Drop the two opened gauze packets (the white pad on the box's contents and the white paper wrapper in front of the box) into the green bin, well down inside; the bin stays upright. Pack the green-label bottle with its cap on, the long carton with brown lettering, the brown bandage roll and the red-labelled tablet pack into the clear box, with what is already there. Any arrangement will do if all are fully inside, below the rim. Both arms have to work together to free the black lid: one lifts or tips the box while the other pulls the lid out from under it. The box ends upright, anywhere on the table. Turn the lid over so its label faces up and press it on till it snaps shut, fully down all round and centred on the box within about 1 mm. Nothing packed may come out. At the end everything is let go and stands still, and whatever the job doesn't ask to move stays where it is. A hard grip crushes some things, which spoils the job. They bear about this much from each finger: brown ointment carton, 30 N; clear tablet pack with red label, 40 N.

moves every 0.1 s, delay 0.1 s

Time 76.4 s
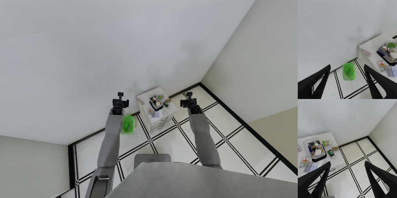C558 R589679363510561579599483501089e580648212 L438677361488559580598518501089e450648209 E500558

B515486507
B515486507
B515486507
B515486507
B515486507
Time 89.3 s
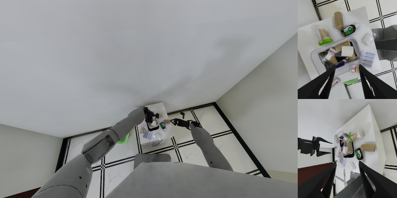C558 R561723324433562541571570510058e603649201 L511737330532594492488496401062e437641252 E500558

L504512501500503501500
L502511501500502501500
L501510499500502501500
L501508500500502501500
L502507501500502501500
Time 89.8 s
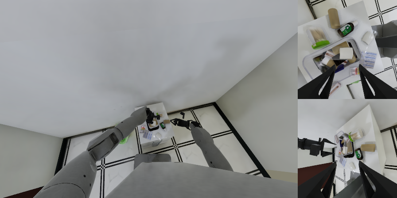C558 R561723324433562541571570510058e603649201 L512742329530595489483494402062e442641254 E500558

L502507502
L502507502500502500500
L502504501
hold
hold
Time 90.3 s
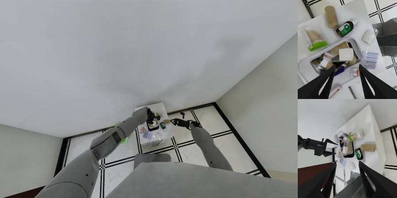C558 R561723324433562541571570510058e603649201 L513744329529595488480494402062e446641256 E500558

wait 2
L505514501497500501500
L510528500495500502500
L514526500495500501500
L518522497
L515523497
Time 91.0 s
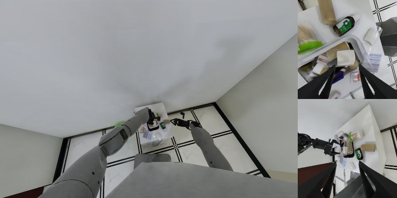C558 R561723324433562541571570510058e603649201 L516754329528595483480489403062e457641260 E500558

L507520497
L504513496
L504504499500500500495
L501501500500500500495
L499500501500500500492
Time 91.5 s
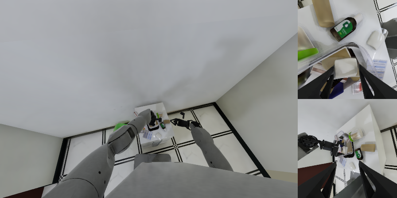C558 R561723324433562541571570510058e603649201 L518760328528594483480488403058e465640262 E500558

L500500500500500500492
L500500500500500500492
L500500500500500500492
L499500500500500500492
L499500500500500500495
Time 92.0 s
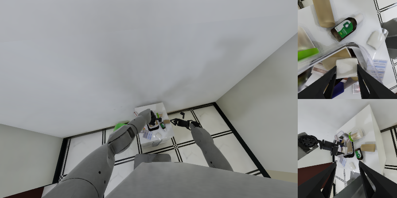C558 R561723324433562541571570510058e603649201 L518760328528594483480488403050e465640262 E500558

L499501500500500500506
hold
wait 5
L500484500
L500479500
L498465500
